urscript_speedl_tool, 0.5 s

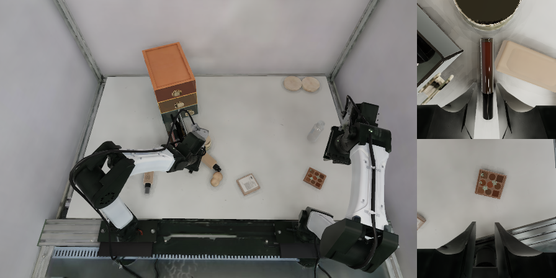R 389 744 369, 14 91 40, 94 0 -34, 23. L -70 922 439, 22 82 52, 92 1 -39, 23. Camera 940, -1 86 51, 100 1 0

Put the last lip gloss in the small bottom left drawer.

speedl(in_tool([0.000, 0.000, 0.000, 0.00, 0.00, 0.00]), a=5) # right
rq_move(186) # right
speedl(in_tool([-0.019, -0.016, -0.013, 0.01, -0.04, 0.00]), a=5) # left
rq_move(255) # left
